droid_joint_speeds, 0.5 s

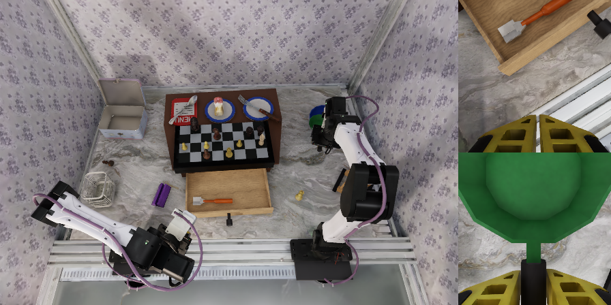R joints -5 92 69 -45 1 10, 365 -339 125, 36 -6 -93, -25 -97 -4, 16. L joints -116 56 41 -72 -36 -81, 35 143 127, 52 -26 -81, -52 -86 -5, 0. Camera -171 -6 974, 50 1 -86, -1 -100 -1

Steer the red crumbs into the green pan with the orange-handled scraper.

[-0.33, -0.53, -0.35, -0.33, -0.43, -1.20, 1.00, 0.02, -0.02, 0.01, 0.00, 0.01, 0.02, 1.00]
